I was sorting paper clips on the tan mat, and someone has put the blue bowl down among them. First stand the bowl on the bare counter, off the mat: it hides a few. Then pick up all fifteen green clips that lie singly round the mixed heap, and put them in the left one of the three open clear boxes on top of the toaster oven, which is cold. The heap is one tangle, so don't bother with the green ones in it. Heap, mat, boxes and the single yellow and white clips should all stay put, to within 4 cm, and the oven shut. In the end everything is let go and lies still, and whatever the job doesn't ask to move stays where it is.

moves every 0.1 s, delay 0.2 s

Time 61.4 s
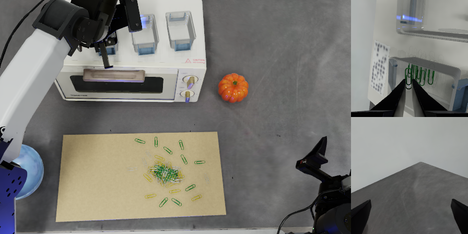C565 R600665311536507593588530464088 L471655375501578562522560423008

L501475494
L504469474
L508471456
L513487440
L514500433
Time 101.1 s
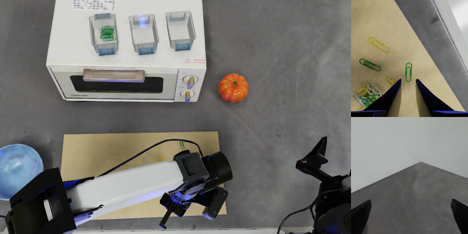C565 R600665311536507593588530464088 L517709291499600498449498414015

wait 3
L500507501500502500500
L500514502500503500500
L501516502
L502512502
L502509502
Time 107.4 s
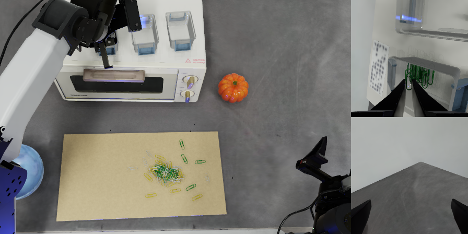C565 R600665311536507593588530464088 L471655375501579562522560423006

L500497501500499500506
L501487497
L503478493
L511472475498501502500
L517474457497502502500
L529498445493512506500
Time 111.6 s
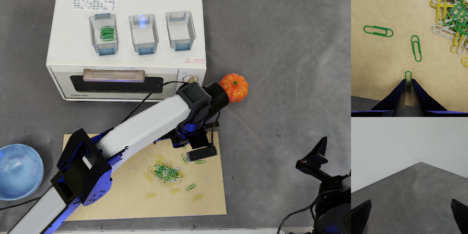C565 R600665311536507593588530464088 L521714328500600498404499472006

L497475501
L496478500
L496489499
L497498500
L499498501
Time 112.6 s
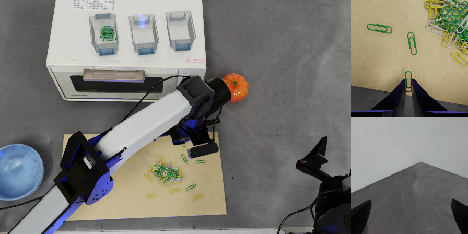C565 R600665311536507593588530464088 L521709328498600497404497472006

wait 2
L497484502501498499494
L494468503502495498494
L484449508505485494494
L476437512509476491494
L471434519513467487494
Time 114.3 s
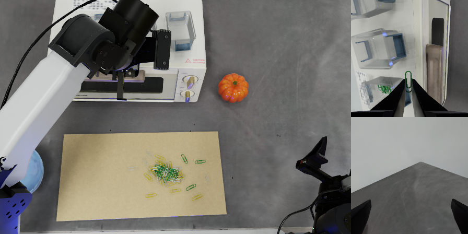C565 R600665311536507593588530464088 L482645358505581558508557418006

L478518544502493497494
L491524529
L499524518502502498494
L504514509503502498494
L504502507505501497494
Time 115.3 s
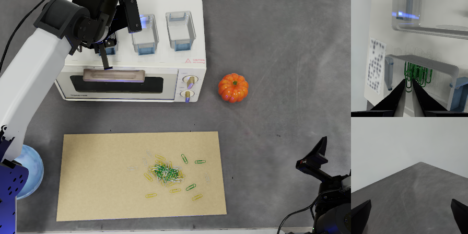C565 R600665311536507593588530464088 L470656374500580560523559422006

L502496502
L502496502
L501498501
hold
hold
hold
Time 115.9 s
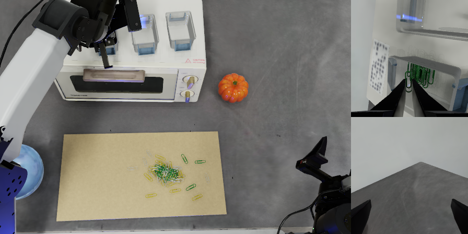C565 R600665311536507593588530464088 L471655375501579562523560423006

hold
L500499500500500500514
L500497500500500500506
L502484497
L503474494
L512473474498501502500
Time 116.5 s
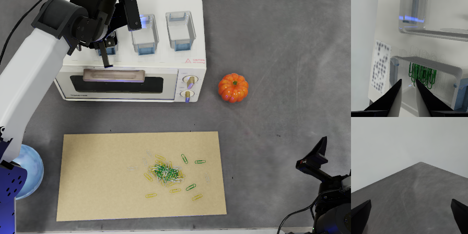C565 R600665311536507593588530464088 L471652375502578563523561424012

L520478456496502503500
L532500445492510506500
L537522443490517509500
L539540448487525512505
L542543454488530512505
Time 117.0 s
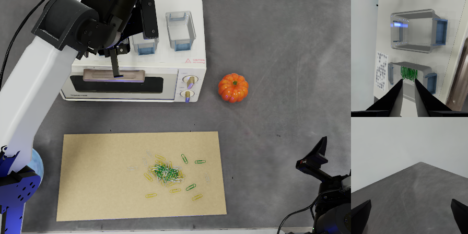C565 R600665311536507593588530464088 L483646356505582556509556418012

L541548458486534513500
L541551459484537514500
L539556461483538514500
L536563461482539516500
L533564462483538515500
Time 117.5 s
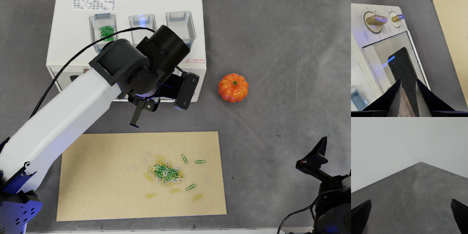C565 R600665311536507593588530464088 L504668337512594530455533417016

L531564463484536515500
L528564466486531513500
L525565469487527511500
L515554478491518507500
L508543487495511504500
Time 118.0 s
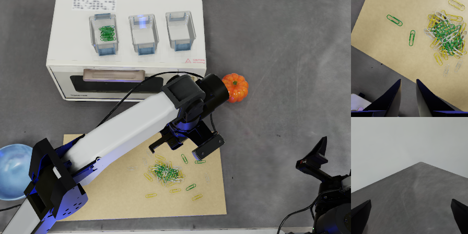C565 R600665311536507593588530464088 L520699321501600502415502447016

L503523494498505502500
L501512496498502502500
L498505496
L497504496
L497504496
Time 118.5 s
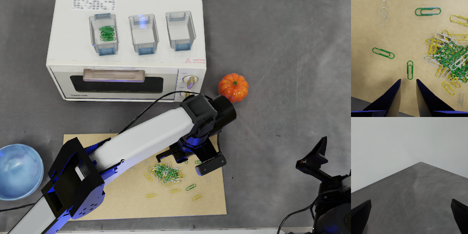C565 R600665311536507593588530464088 L522708319499600499411499455016

L497504496
L498504496
L499502498
hold
hold
hold
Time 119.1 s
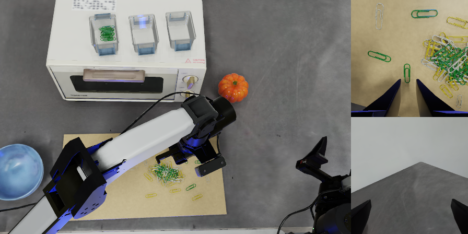C565 R600665311536507593588530464088 L522709318498600498411497455016

hold
L501507501500499500500
L501514502500498500500
L501516502
L501514502
L501511502
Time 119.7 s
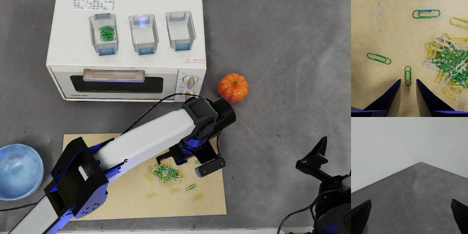C565 R600665311536507593588530464088 L522713318497600497411496455016

L500510502
L499508501500499500483
L500507501500499500483
L496507500499499502494
L495507500499499502494
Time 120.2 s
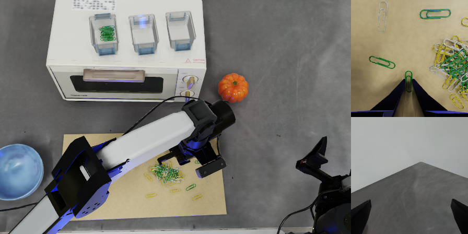C565 R600665311536507593588530464088 L523714319500600498411499455006

L495507499499499502494
L496492499
L496475499
L496478500
L498487501
L498496500
L500497501
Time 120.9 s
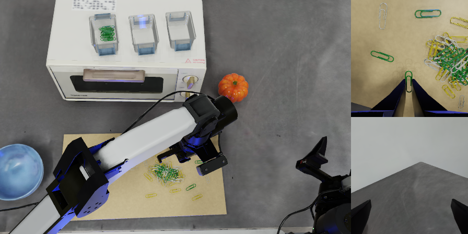C565 R600665311536507593588530464088 L522710318497600497411496455006

L500497501
L500496501
L501497501
L501497501
L500497501
L500497501
L500498501
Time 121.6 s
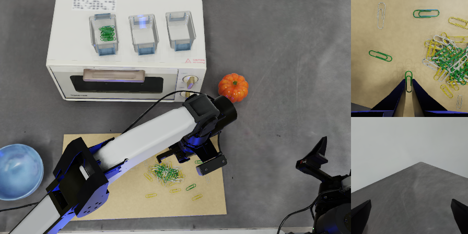C565 R600665311536507593588530464088 L522709318497600497411496454006

hold
hold
L497484503502497499494
L494468507503495498494
L485448517507486495494
L476439523510479492494
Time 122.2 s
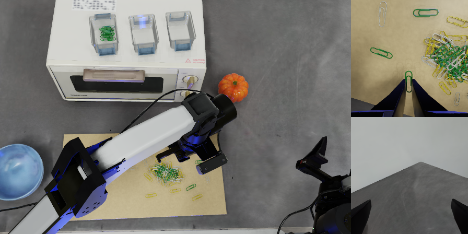C565 R600665311536507593588530464088 L522704319499600499412498452006

L468437530513471490494
L467441533514467489494
L466446536515464487494
L465447537517462486494
L463448540518461486494
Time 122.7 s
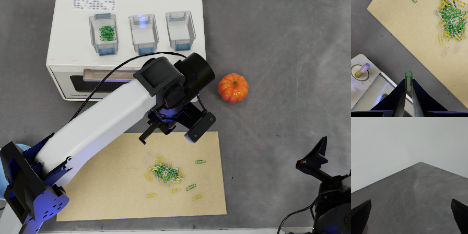C565 R600665311536507593588530464088 L507674333510597521442523422006

L463449542518461485494
L461453546516463486494
L459453549516465486494
L458462553514471488494
L457475557511475491494
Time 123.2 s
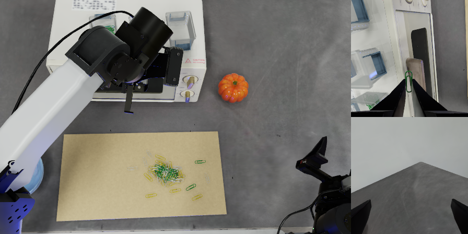C565 R600665311536507593588530464088 L488649352508584553501553415006

L467499553506486496494
L475518547502494499494
L488526532
L497528520
L503517510503502499494
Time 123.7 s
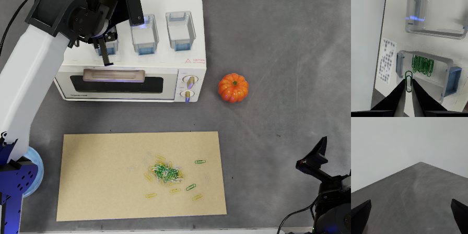C565 R600665311536507593588530464088 L470650373499580560523559422006

L503505507504501498494
L502499505504500499494
L502498504
L502497504
L502497503
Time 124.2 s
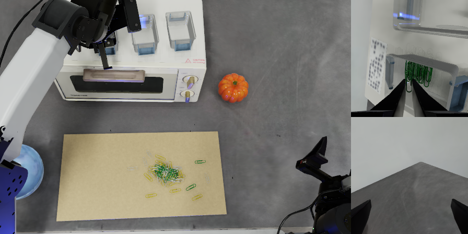C565 R600665311536507593588530464088 L470656374500580561523559422006

L502497503
L502497503
L501498502
hold
hold
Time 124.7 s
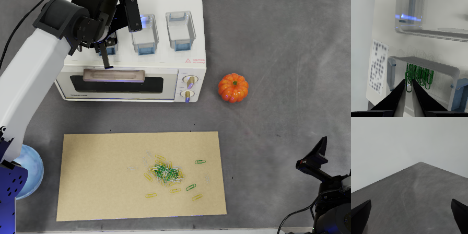C565 R600665311536507593588530464088 L471655375501579562523560423006

hold
hold
L500499500500500500514
L500497500500500500506
L502486498
L503477495
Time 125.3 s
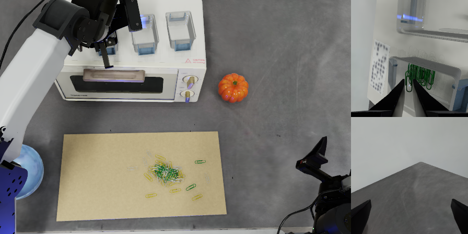C565 R600665311536507593588530464088 L471655375501578562523560424014

L510475478
L515477462497500501500
L525488448497500500500
L529500442
L532512442499498500504
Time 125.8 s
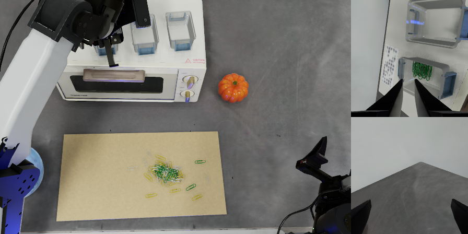C565 R600665311536507593588530464088 L478642363502578563521561424012

L535518447
L535526451499496498500
L534530452497495498500
L533534454492493497500
L532537455487491497500
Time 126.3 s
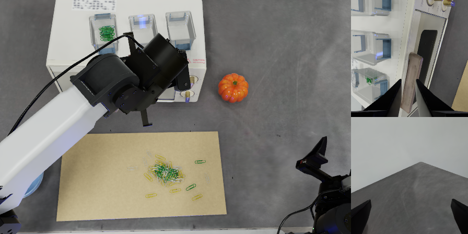C565 R600665311536507593588530464088 L496652337501580560520559422015

L530545457482490498500
L530550456479489498500
L528551457477488498500
L528553459476488498500
L525557463477489498500
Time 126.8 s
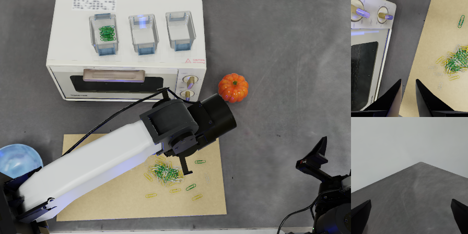C565 R600665311536507593588530464088 L512672316498592538533537413015

L524559465477489498500
L521560471480490498500
L518562475482491499500
L512551484488494499500
L507541491492496499500
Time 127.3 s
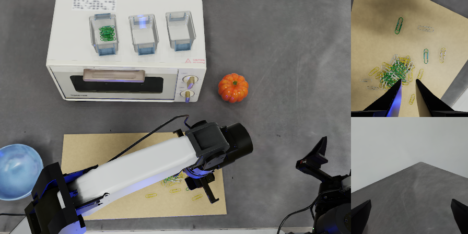C565 R600665311536507593588530464088 L523699302498600506547506412015

L503522497496497500500
L501510499497498500500
L498504500
L498503500
L498503499
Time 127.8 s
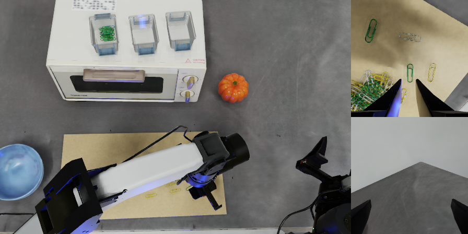C565 R600665311536507593588530464088 L525709300499600500550500414015

L498503499
L497503499
L498502500
hold
hold
hold
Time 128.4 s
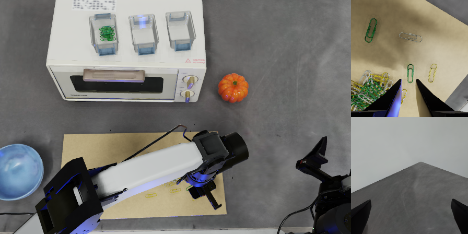C565 R600665311536507593588530464088 L524710299498600498551500414015

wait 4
L499507498500501500500
L499515497500502500500
L499516497
L502512499
L502510499
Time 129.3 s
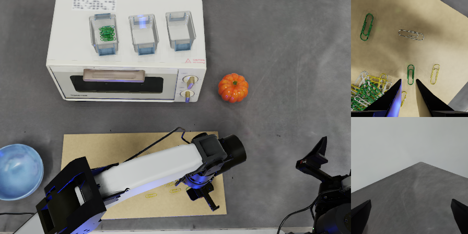C565 R600665311536507593588530464088 L523713299498600498551499414015

L501510499
L501509499501501500484
L501508499501501500484
L503508496498501499494
L503508496498501499494
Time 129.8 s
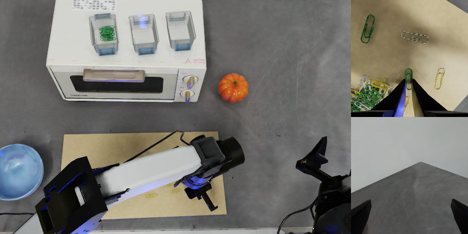C565 R600665311536507593588530464088 L523714300498600500551501414006

L503508495498501499494
L503492496
L503477496
L501480496
L499490497
L499497498
L500497499
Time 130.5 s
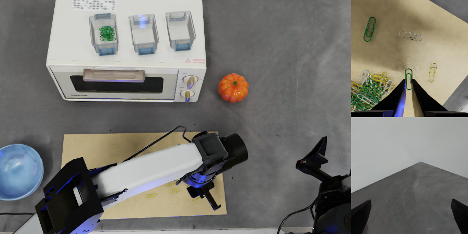C565 R600665311536507593588530464088 L524710299498600498550500414006

L501497499
L501497499
L501497499
L501498500
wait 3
L498482503503502500494
L496465505506503501494
L487446515513505502494
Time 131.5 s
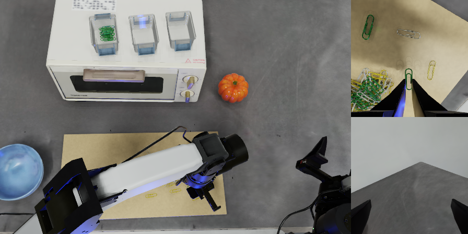C565 R600665311536507593588530464088 L524708299498600499549500413006

L479438523518506503494
L471437533522508504494
L467440539524509505494
L464445545526509505494
L463447548526509505494
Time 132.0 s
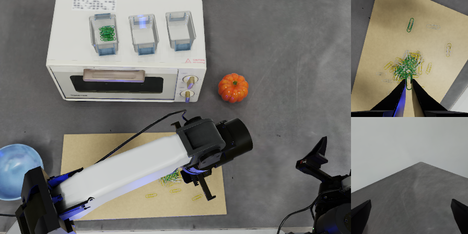C565 R600665311536507593588530464088 L516679309498597526539524411006

L463451551524509504494
L464454553523509504494
L463459556518507503494
L463461558513505502494
L463468559507503502494
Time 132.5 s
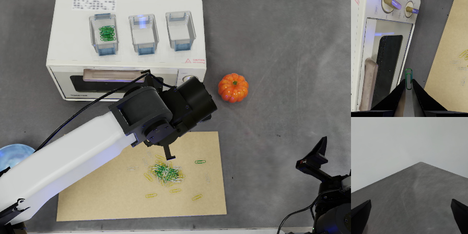C565 R600665311536507593588530464088 L498655332500582558525556421006

L463472560503503501494
L464485562
L465496562498503501494
L472512555498502501494
L479524548
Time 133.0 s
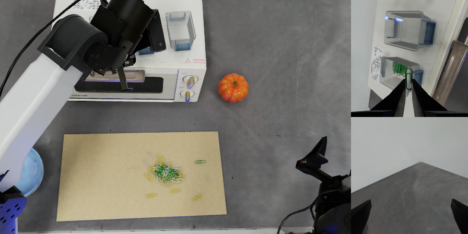C565 R600665311536507593588530464088 L478641362500577564524562425006

L491529532
L496529521
L501521510
L502510506502500498494
L502503504
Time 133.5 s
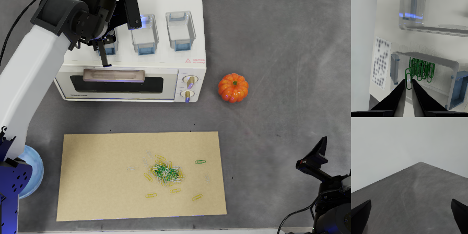C565 R600665311536507593588530464088 L470654374499580560522559422006

L502501503
L502501503
L501501502
L501501502
L502501502
L501501502
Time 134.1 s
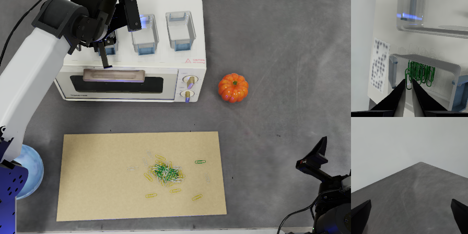C565 R600665311536507593588530464088 L470655375500579562522560423006

hold
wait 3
L500500500500500500514
L500498500500500500506
L503487497
L505477492
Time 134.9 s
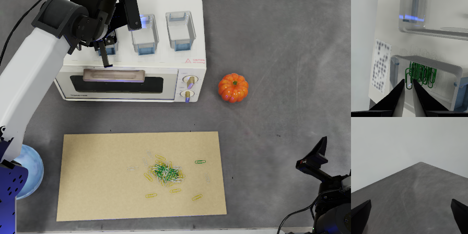C565 R600665311536507593588530464088 L471654375500578562523560424014

L512475471
L518479454
L528492443495500501500
L532504440492500501500
L535521442488500501505
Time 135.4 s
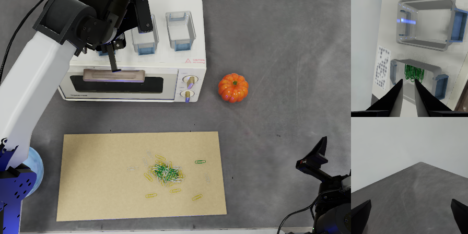C565 R600665311536507593588530464088 L480644362503579561522559423012

L536529446486500502505
L536534451485500501500
L538540454483500501500
L539545458482500501500
L539548460481501501500
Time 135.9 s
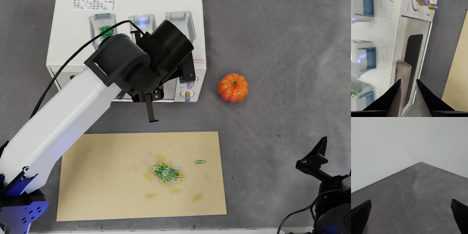C565 R600665311536507593588530464088 L500658338503590543519542411016

L539549464482501501500
L538550468482501501500
L537554472483502501500
L535555474484502501500
L533556480487501500500
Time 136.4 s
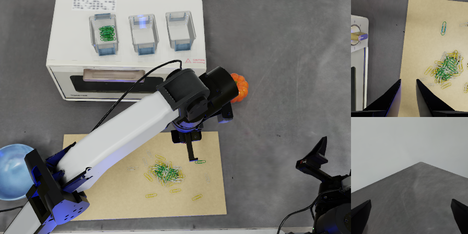C565 R600665311536507593588530464088 L519683323503599515517514403016

L530558484488501500500
L520548491493501500500
L511538495496501500500
L505518498
L502507499
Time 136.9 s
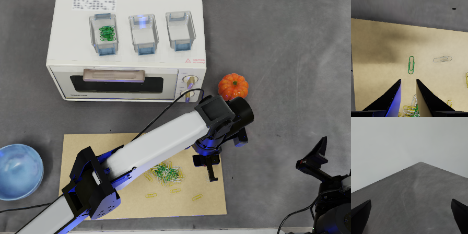C565 R600665311536507593588530464088 L531708317503600499517499401016

L500502498
L499501498
L499501498
L499501498
L499501498
L499500498
